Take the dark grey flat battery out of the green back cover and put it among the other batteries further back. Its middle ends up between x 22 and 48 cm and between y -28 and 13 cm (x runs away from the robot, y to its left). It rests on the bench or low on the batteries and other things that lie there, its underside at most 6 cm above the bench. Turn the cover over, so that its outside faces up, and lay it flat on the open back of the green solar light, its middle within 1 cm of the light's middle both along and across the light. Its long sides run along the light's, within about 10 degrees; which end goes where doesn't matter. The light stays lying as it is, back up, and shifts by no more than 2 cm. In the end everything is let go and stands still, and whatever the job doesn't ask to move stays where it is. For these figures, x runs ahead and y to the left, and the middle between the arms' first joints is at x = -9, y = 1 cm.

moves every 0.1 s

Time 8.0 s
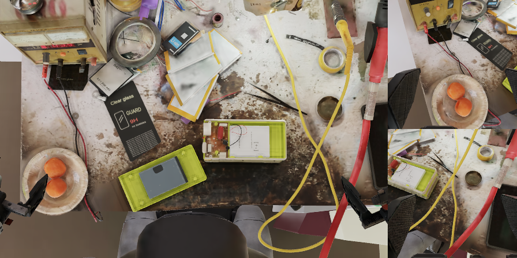C581 R567695263465558574592506539082e568688197 L429699265530557576594494468082e433694200

L508504500500504501500
L516508500499508501500
L534517499498517504492
L547525498497524505492e505496488
L558530498496530506490e503494489
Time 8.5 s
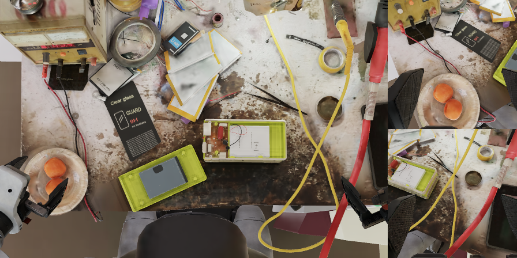C581 R567695263465558574592506539082e568688197 L440706265541561567587496451074e435695198

L566531498497534505494
L568531499497535506493
L567533497497534506495
L564533496497530506500
L562535495497526504500
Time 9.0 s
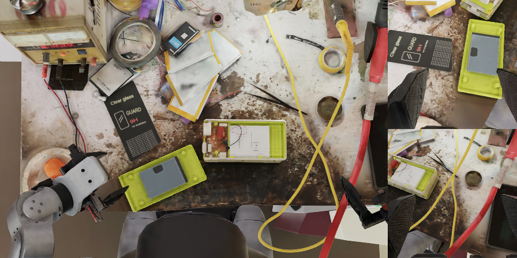C581 R567695263465558574592506539082e568688197 L468720265562568539555499416066e431694203

L555535494497518503500
L548535493497511502500
L534528493497505501500
L525520495498503500500
L513510497
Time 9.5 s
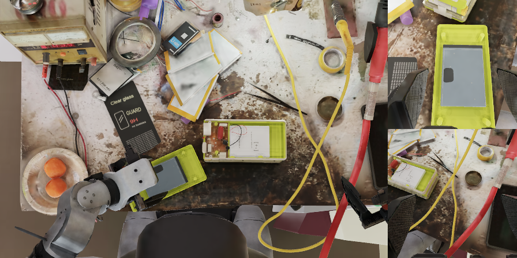C581 R567695263465558574592506539082e568688197 L484732263565571529543497410066e432699211

L507504499
L503499499
L503498500
L503497501
L503497500
L503497500
L502497500
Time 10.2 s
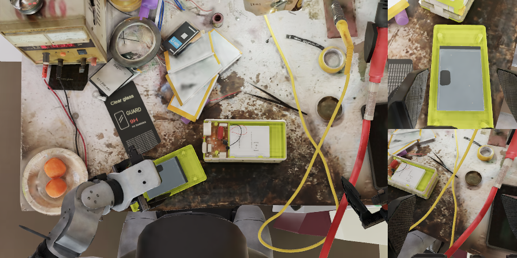C581 R567695263465558574592506539082e568688197 L485732263565571528543497410066e433699212

hold
hold
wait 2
L500504501
L500507501
L500515501
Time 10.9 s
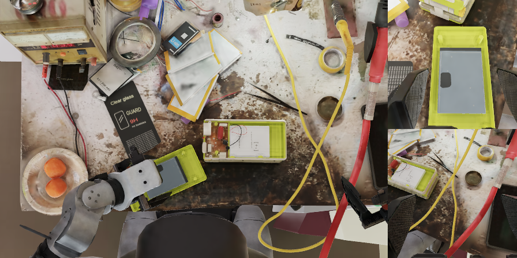C581 R567695263465558574592506539082e568688197 L485733263565570529543498410066e433700211

L500520501
L500521500
L500519499
L499514498
L499510499
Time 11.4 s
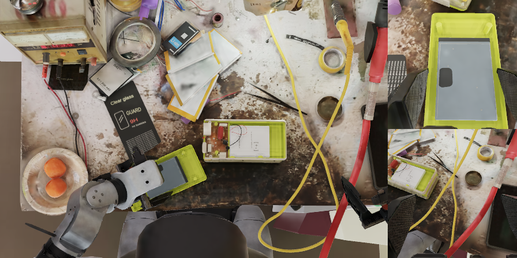C581 R567695263465558574592506539082e568688197 L485740264565570529543498410066e434700211

L499506499
L500504499
L500502499500500500476
L500501498500500500476
L500501499500500500487
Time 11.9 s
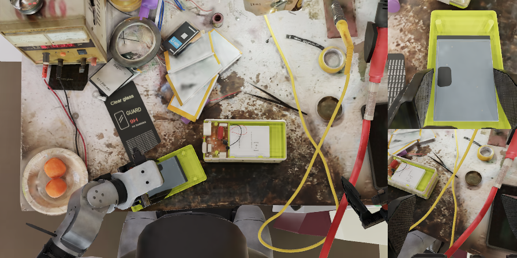C581 R567695263465558574592506539082e568688197 L485741264565570529543498410055e434700210

L499501499499500500487
L499501499499500500487
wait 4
L499494500
L499488500
L498475506500497501490
L500465513501495499490
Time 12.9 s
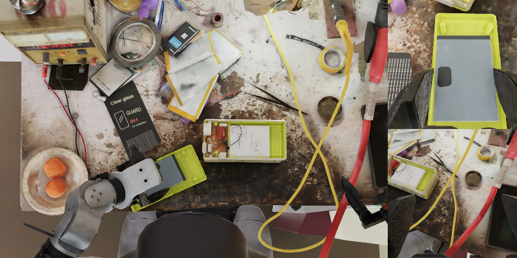C581 R567695263465558574592506539082e568688197 L484736265563571530545498411055e435701213

L495469532501486499490
L490479546500479499490
L486489559499472499490
L481496564498469500490
L481505562498471500490
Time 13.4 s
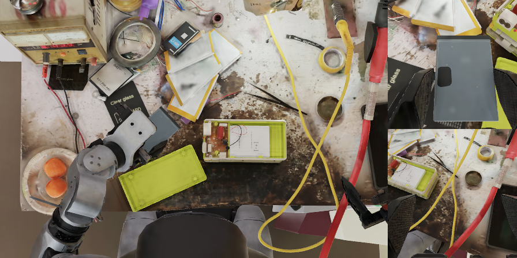C581 R567695263465558574592506539082e568688197 L481728288552569550572497430055e442706228

L480511559498474501490
L483521546499483502490
L487526534501490502490
L493526520502496502490
L499521513503499501490
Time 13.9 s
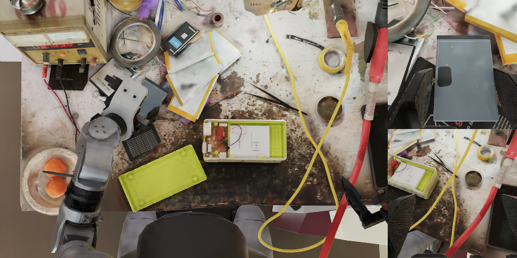C581 R567695263465558574592506539082e568688197 L475739302539572557585496447055e448708235

L501513507
L502507505503501500490
L503500505503501500490
L503499504
L502499502
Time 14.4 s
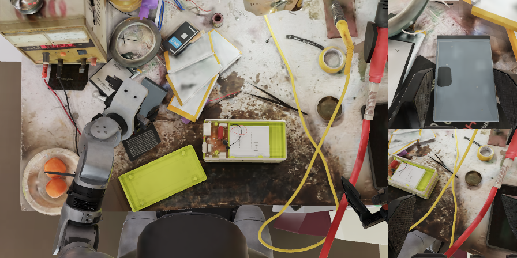C581 R567695263465558574592506539082e568688197 L475743303539571558584497447055e449709234

L502498502
L502498502
L502498502
L502498502
L502498501
L502499501
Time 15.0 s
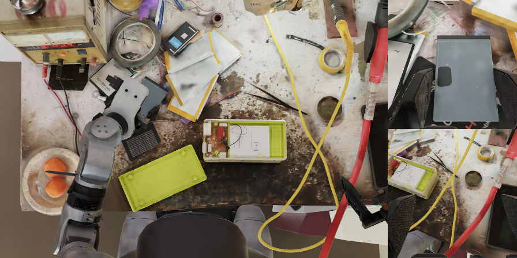C581 R567695263465558574592506539082e568688197 L475743304539571558585498447055e449709234

L501499501
L501499501
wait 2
L501499501501500500514
L501499500501500500508
L500499500501500500505
hold
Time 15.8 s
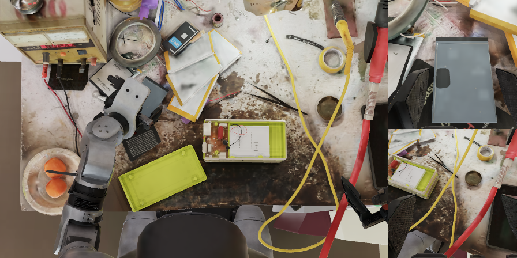C581 R567695263465558574592506539082e568688197 L476742304539571559584498446064e450709234

hold
hold
hold
L499493500
L499486500
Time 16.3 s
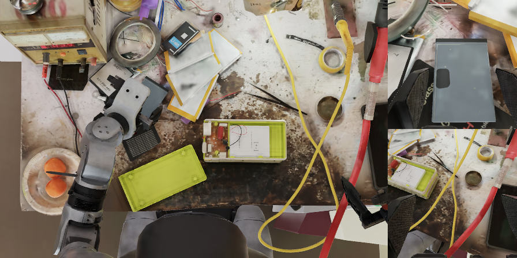C581 R567695263465558574592506539082e568688197 L476741304539571559584498446064e449708234

L500476491499504500506
L502469482499509500506
L506473461498518501511
L512481444497525500508
L515489430497531500510
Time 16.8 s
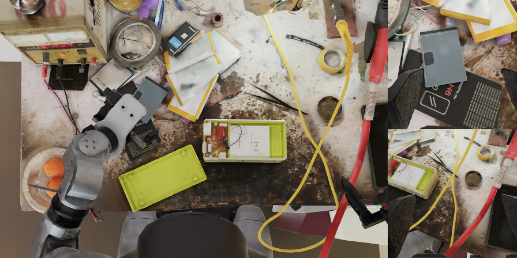C581 R567695263465558574592506539082e568688197 L475732290548573548571500430077e440705229

L517489427498533500506
L516495434499528500500
L515499441500523499500
L511505459500513498500
L507506474501507499500
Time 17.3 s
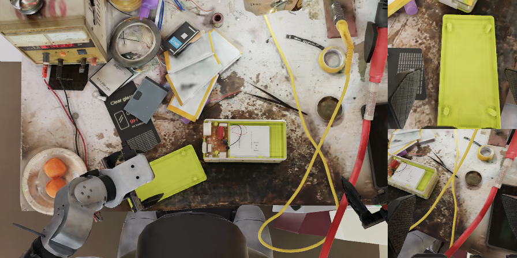C581 R567695263465558574592506539082e568688197 L481732264561574528544497410081e431698213

L503504490
L501503495
L499502498
L499502498
L499502498
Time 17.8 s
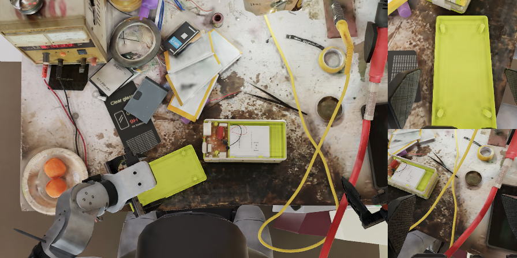C581 R567695263465558574592506539082e568688197 L481732262562573528542499409081e431698211

L498502498
L499502498
L499502498
hold
hold
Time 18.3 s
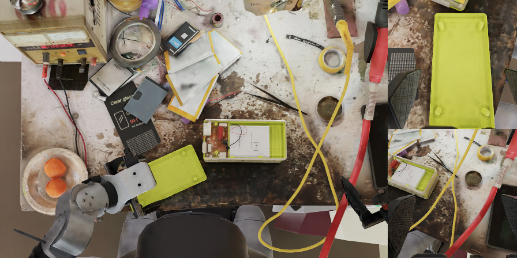C581 R567695263465558574592506539082e568688197 L481733262562574528543498410081e431698210

hold
hold
L500504500501500501500
L501507499503500501500
L501514498505501502500
L502517497508501503500
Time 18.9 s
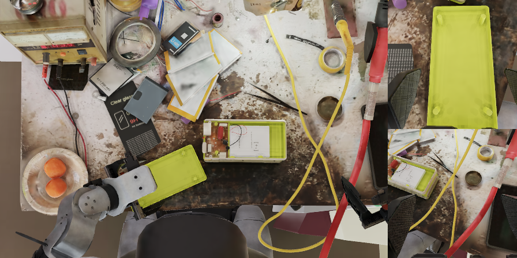C581 R567695263465558574592506539082e568688197 L481736261560574530543502410081e432697208

L503517498507501502500
L504515499505501501500
L503511501
L503508500
L502503501
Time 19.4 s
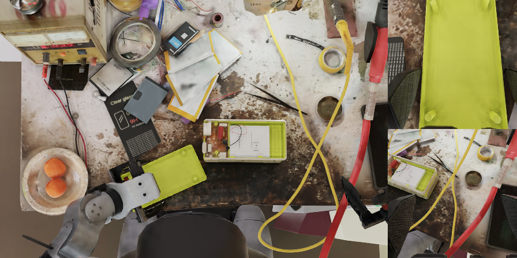C581 R567695263465558574592506539082e568688197 L481742261558574533542508410081e433697206

L501500503
L500499505497500498500
L500500506494500496500
L500501504492499495500
L501502501492499495500
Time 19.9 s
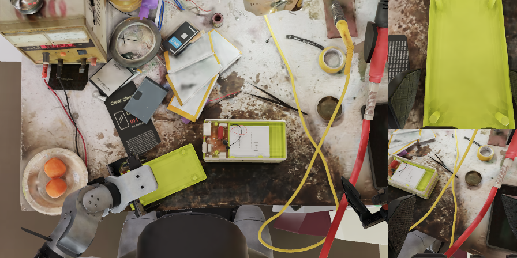C581 R567695263465558574592506539082e568688197 L480743262560575529542502409081e433698209

L501501500495499497500
L502499500498499498500
L502498500499499498482
L503498501500499498482
L503498501500500498487
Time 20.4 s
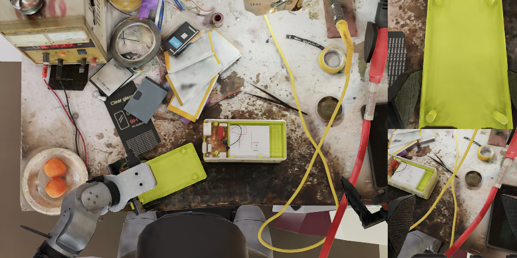C581 R567695263465558574592506539082e568688197 L480743262561575527543499410077e433699209

L502498500500500499487
L501499500500500499487
hold
hold
hold
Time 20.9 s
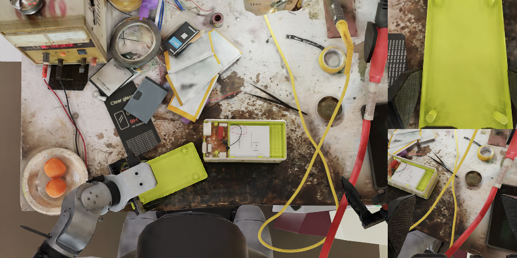C581 R567695263465558574592506539082e568688198 L481743262561574528543498410077e433698209

hold
R495498502501499502500 L499493499
R490496503501497504500 L497485499
R477492506503494509500 L496469498500500498490
R468490508503491512500 L494459499499500496490
R460488510504490515500 L499455503498501488490
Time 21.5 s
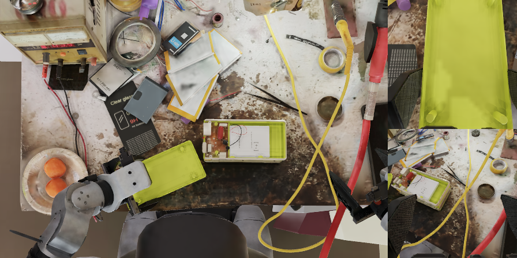C581 R560691266454550574588513546082e569691203 L480732262565571527542496409077e432697209

R458488510503489516500 L502457507498502481490
R456488510503488516500e500512525 L507460512498502473490
R456489509503488516500e497512527 L508463515497502469490
R454489508503487517500 L509464517496502467490
R455488509503487517500 L509465516496502466490
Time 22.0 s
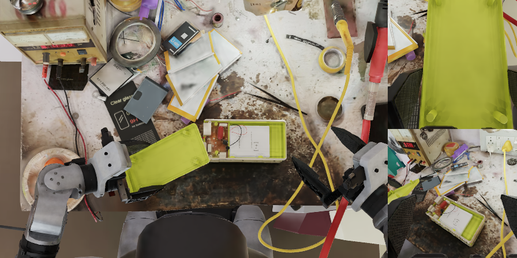C581 R543685272434530569575527560082e567697215 L484716268589539522533475409077e435701213

R455488508503486517500 L509465515496502466490
R454487508503486517500 L508466514496502466490
R454487508504486517500 L508465515496503467490
R454487507504486516500e486510514 L508465515496503466490
R455486509504487516500e486509510 L508465515496503466490
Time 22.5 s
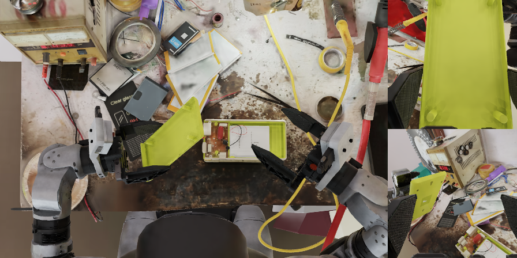C581 R525679277419508558556539573082e560703226 L490700274598491518513458410077e443707221

R454483510505486517500 L508465514495503466490e517508516
R453482510506486518500 L508465514496503467490e517507516
R456485511506488516500 L509464514496504466490
R458487510506488514500e476507515 L510465514496504466490
R459487509506488513500e478504514 L509467513497504468490
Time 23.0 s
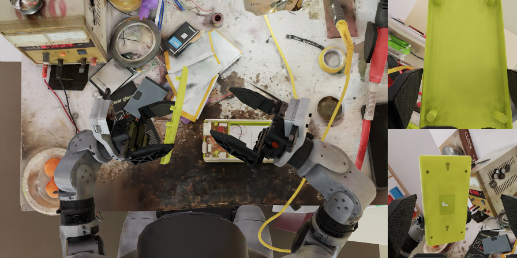C581 R508673283412482543532544584082e550707232 L493685281582446518487452413077e452711227

R466489506505490510500 L507475509498503476490
R473490503504492508500 L506482506499503483490
R484494500503495504500 L505490503499503492490
R490495498503497502500 L504494501500503496490
R494496497502498500500 L504496499
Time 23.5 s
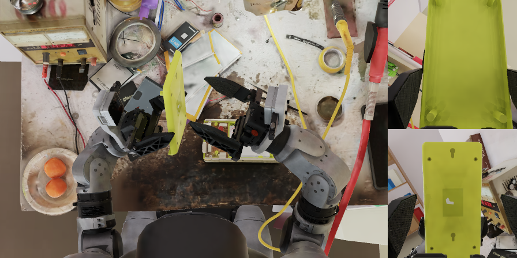C581 R501671285411473537523543587082e546708235 L494679284571432519478453414077e458712230

R495495496502498500500 L504496498
R495496496502497500500 L504496498
R495495495502497501500 L504496498
R495496495502497501500 L503497498
R497497497 L502499499
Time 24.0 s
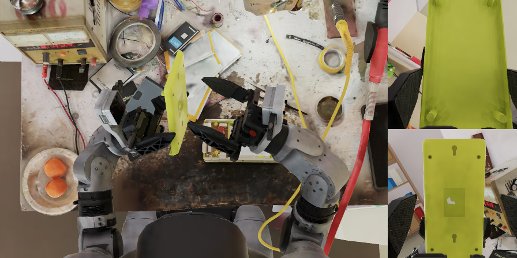C581 R500670285411473536522543588082e546708235 L495679283570431517476454415077e458712230

R498497498
R499498499
hold
hold
hold
R496500501
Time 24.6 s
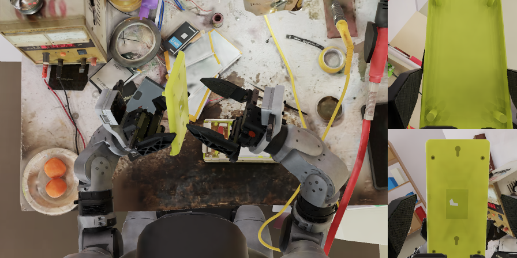C581 R500670284411472535521542588082e545708236 L495678283570431517475454415076e458712230

R492500503499501499500
R487500505
R484502506499502497500
R486504505499502497500
R490505504
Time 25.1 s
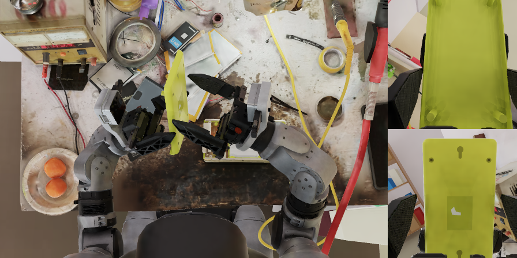C581 R495669286411473536523542588082e542708237 L495678283570431517476454414076e458712230

R494505503
R496504502
R499502502500501499480
R500502502500501500480
R500501501500500500487
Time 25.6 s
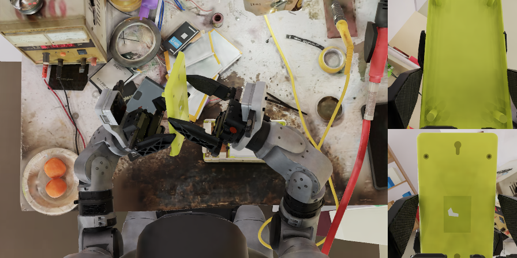C581 R493670286411473536523542588077e541708237 L495678283570431516475455415076e458712230

R500501501499500500487
R500501501499500500487
hold
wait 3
L500500500500499500514
L500500500500499500506
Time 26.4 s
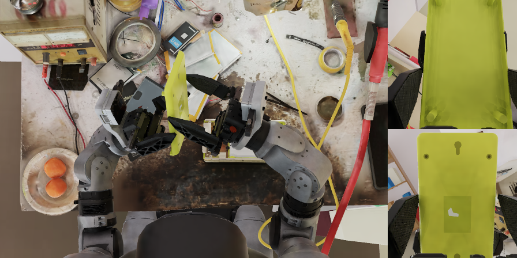C581 R493670286411474537523543587077e541708238 L495678283570431517475454415079e458712230

L500500499500500500505
R501498500
hold
hold
R505499499 L495501501
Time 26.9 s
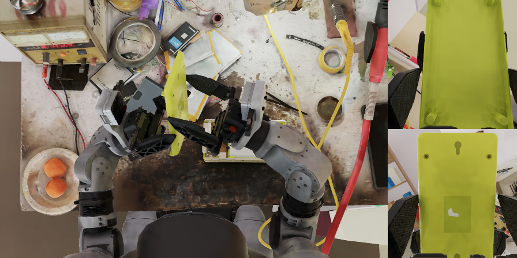C581 R493670286411474536523543587077e542708238 L495678283570431517475454415081e458712230

R509499498 L491501502
R516502496501499496490 L479501504
R521507494501497491490 L469498505
R521516494502493483490 L460492505
R519523494503491477490 L455487504
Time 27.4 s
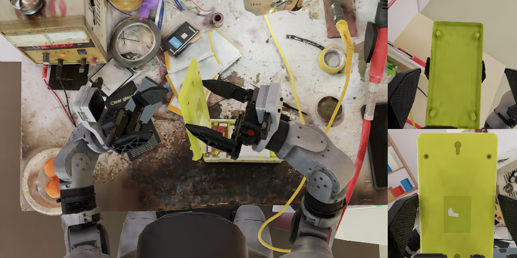C581 R500673284406486531524537590077e551704238 L485678284572432517476453415081e452710232

R517530496503490472490 L454483503
R516534498503490470490 L454482502
R515535499503490469490 L463485501
R516535499503490469490 L471488501
R517535499504490469490 L484492501
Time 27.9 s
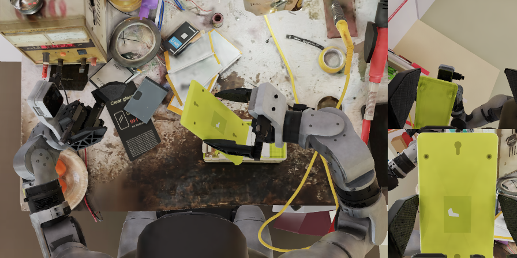C581 R506688281405530513520523595077e566692242 L470674285571432517475453415081e443706234

R518535500504490469490 L490494501e490494500
R518534501505490469490 L495496501e492496499
R519534501505490469490 L496497501
R519535501505490468490 L497498501
R520535501505491468490 L496498501
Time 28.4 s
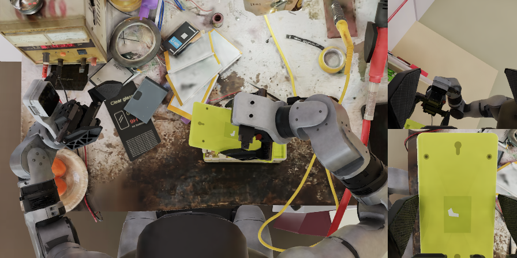C581 R512702279428569499508510599077e570681247 L469673285571431516474454415081e441705234

R520535502505492469490 L496498501
R520535501505492471490 L497499501
R516536503505494478490
R513536504504497484490
R508528507504500492490
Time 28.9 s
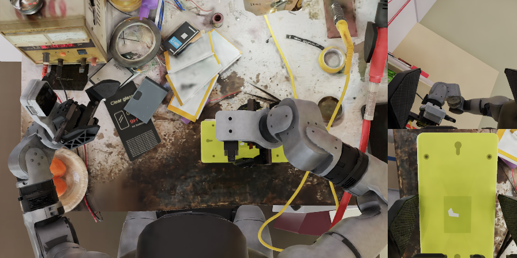C581 R517719276455589492497507600077e569677251 L469672285570431517475454415081e441705234

R506520509504502496490
R504509510504502499490 Le495497498
R503501510504502500490 Le495497498
R503497510504502500490
R503497509504502500490
